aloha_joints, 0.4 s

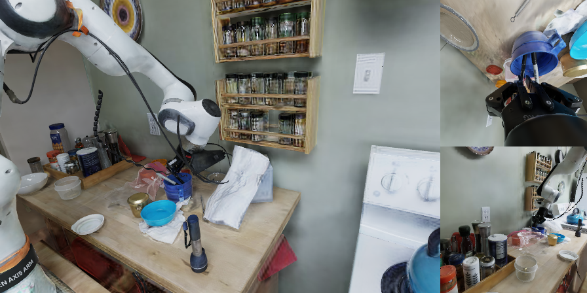R joints 10 21 -24 -123 60 120 -139, 545 13 99, 8 64 -77, -99 12 -1, 18. Camera -68 -632 508, 77 54 -35, 55 -83 -8
[0.176, 0.366, -0.418, -2.154, 1.045, 2.093, -2.427, 0.20]

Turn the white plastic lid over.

[0.172, 0.335, -0.432, -2.155, 1.010, 2.066, -2.398, 0.28]
